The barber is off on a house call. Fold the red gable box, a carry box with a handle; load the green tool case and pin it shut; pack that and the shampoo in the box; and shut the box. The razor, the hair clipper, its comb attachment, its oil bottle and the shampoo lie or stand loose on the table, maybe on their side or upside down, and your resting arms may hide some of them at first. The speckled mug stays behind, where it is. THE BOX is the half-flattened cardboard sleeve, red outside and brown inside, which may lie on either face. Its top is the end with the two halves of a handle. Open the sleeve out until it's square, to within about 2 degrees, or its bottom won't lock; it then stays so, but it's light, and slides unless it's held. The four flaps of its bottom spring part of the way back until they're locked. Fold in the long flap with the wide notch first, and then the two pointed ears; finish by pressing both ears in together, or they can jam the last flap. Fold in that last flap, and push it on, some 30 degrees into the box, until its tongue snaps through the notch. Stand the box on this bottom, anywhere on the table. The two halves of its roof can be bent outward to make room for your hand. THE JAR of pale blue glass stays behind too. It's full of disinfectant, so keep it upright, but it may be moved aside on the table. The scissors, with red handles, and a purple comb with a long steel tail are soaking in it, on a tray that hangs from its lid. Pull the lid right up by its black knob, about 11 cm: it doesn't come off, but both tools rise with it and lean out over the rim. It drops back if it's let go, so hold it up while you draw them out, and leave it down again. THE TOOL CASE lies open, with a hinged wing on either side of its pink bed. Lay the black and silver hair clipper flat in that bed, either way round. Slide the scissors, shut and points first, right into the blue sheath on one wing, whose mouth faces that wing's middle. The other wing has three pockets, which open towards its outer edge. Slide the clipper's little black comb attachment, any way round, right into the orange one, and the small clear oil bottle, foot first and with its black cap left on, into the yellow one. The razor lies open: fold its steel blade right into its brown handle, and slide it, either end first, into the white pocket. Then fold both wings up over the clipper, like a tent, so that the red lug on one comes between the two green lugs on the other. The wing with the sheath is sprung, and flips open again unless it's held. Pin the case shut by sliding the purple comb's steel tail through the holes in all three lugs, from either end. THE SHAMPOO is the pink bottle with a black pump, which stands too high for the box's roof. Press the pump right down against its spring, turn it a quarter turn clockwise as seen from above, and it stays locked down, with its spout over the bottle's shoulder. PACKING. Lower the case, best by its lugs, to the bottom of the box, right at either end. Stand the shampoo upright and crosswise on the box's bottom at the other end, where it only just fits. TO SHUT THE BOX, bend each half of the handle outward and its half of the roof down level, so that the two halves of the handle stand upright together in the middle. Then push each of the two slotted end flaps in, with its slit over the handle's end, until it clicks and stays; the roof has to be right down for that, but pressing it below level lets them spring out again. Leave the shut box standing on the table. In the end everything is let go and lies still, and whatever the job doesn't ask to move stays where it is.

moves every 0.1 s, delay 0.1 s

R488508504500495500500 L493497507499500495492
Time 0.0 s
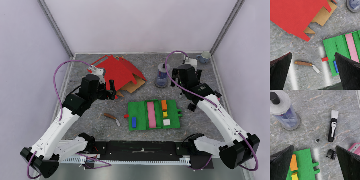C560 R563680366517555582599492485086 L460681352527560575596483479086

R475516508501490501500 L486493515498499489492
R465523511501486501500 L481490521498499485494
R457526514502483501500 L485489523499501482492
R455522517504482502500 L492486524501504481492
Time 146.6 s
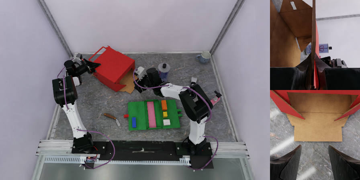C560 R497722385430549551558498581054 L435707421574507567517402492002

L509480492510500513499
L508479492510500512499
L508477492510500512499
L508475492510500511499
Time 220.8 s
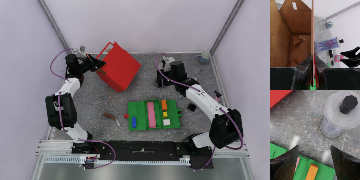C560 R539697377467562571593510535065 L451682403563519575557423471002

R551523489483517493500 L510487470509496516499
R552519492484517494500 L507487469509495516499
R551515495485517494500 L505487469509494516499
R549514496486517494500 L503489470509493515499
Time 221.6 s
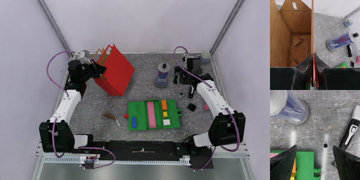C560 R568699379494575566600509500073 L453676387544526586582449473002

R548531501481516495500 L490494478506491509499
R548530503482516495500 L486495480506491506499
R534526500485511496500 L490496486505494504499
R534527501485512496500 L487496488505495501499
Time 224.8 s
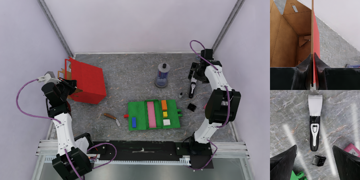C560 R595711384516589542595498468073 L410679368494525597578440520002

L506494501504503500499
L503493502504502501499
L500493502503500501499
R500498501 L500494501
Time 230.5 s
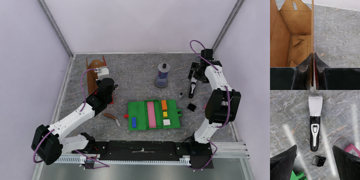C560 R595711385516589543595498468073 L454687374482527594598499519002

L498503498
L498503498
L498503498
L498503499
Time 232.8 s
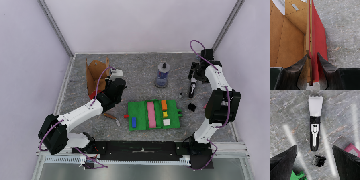C560 R595711385516589543595498468073 L456691373472529592591538516015

L504491504504499497500
L504491504504499497500
L505491504504500497515
L505492504504500496515
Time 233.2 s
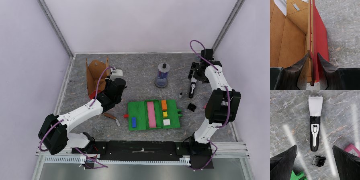C560 R595711385516589543595498468073 L456690373471528592591538517019

L506493504504500497511
L504494503503500498500
L503496502
L501498501
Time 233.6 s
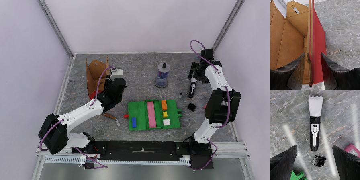C560 R595711385516589543595498468073 L458688374472526592592535518029

L503495486494498498506
L506491472487497497506
L506492471486496497505
L501498462482494498507
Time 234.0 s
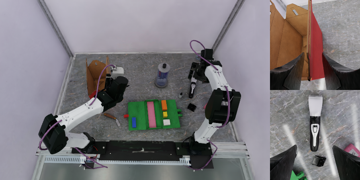C560 R595711385516589543595498468073 L463680371475529592594529517035

L494510454476492501506
L491515458477493504500
L485511456479493502505
L477510454479493500505
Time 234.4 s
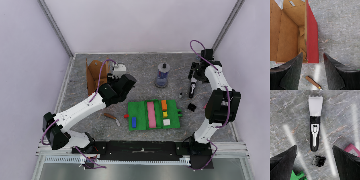C560 R595711385516589543595498468073 L465678363472542586595527517042

L464510458483495495505
L455508464488497491500
L456510472491498492500
L453510476494499491500
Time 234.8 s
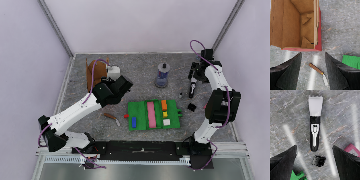C560 R595711385516589543595498468073 L456677354473552581596520520046

L461512481494501492500
L465519484493502494500
L478516488494503496500
L485514491495504496500
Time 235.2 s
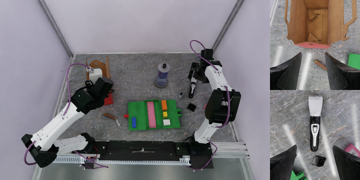C560 R595711385516589543595498468073 L444676350476554581597510523046

L489515492495505496500
L486516492495504496500
L487514492496503496500
L491512493496504497500
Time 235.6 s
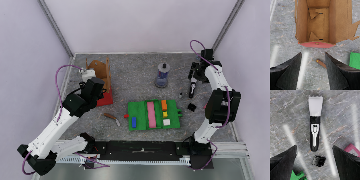C560 R595711385516589543595498468073 L440676349479555581597505522046

L493514494496504497500
L493516494495503498500
L493516494496503498500
L495514494496503498500
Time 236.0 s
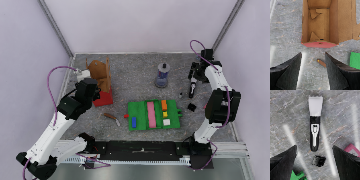C560 R595711385516589543595498468073 L437676348481555581598502521046

L497514495496503498500
L500514496496503499500
L501514497495503500500
L501515497495503500500
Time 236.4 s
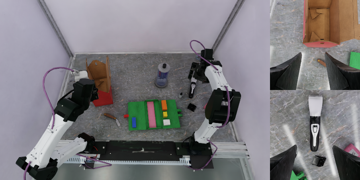C560 R595711385516589543595498468073 L436676348483555582598501520046

L501514497495502500500
L501514497496502500500
L501512497496502500500
L500508497
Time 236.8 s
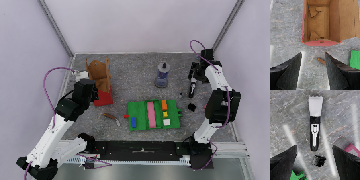C560 R595711385516589543595498468073 L436679348484558580598502519046

L500503498
hold
hold
hold
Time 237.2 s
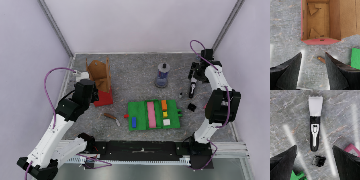C560 R595711385516589543595498468073 L436680347485558580598501518046

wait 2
L491505507499499504500
L483509513499499507500
L477513520498499509500
L478512525499500509500
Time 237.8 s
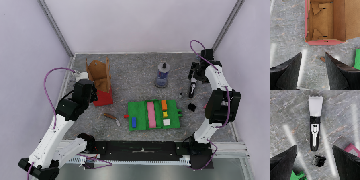C560 R595711385516589543595498468073 L431682349480559578598506521046

L486510529501502506496
L492511532502503504500
L496510532503504502500
L497509533503503501500
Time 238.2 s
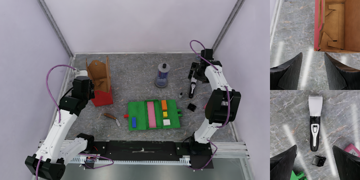C560 R595711385516589543595498468073 L426689356475561576597513521043

L499501525504503500500
L501496518505502499500
L503494511504502499485
L502495507504501499485
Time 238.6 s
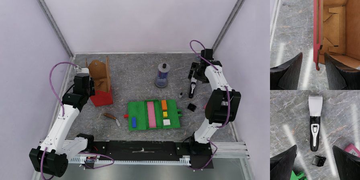C560 R595711385516589543595498468073 L426690361477560577597513519039

L501496505503501499489
L501497505
L500497503
L500498502
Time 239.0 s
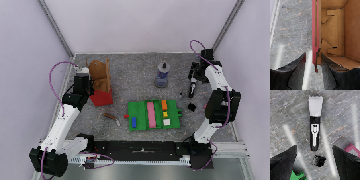C560 R595711385516589543595498468073 L426689362478558578597512519028

L500499501501500500486
L500499500500500500486
L500500500500500500490
hold
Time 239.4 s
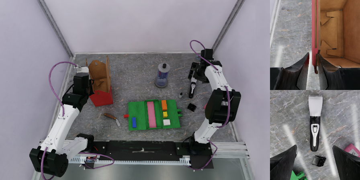C560 R595711385516589543595498468073 L426689362478558579598512519015

hold
hold
L500500499500500500486
L500500499500500500486
L500500499500500500492
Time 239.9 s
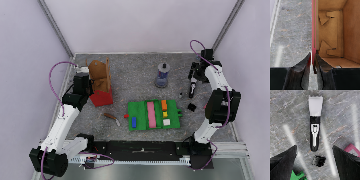C560 R595711385516589543595498468073 L426689362478558579598512518002

hold
hold
hold
L495497499501499494499
L490493498502499488499
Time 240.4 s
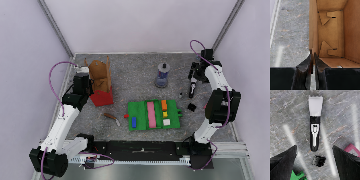C560 R595711385516589543595498468073 L426689362478558579598512518002

L484493498502499485499
L483494497503501486499
L486496498503504487499
L488498499503505487499
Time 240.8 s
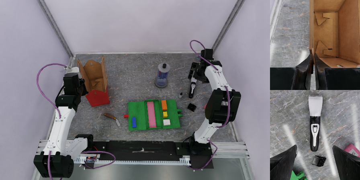C560 R595711385516589543595498468073 L418688361481558579597498525002

L488499500503506488499
L488499501503507489499
L488498502503507489499
L488497504504508489499
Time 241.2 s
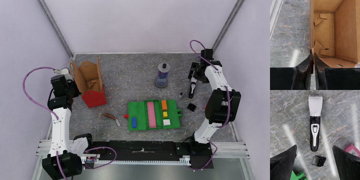C560 R595711385516589543595498468073 L410688359486559580595487527002

L487497505504508489499
L487497505504507489499
L486497504504507489499
L486496503504507489499
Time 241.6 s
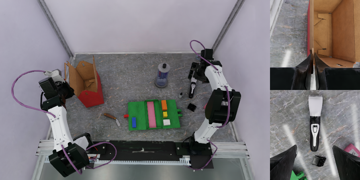C560 R595711385516589543595498468073 L403689359493558581594476526002

L491499503504507488499
L496502503504506486499
L502501504504506489514
L505500504503506492514
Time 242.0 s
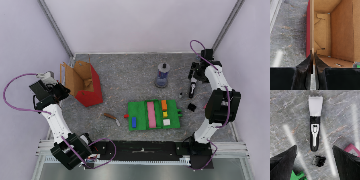C560 R595711385516589543595498468073 L398690359500555583590465524003

L507499504502505495512
L506498503502504497500
L504499503501503498500
L503499503501502498500
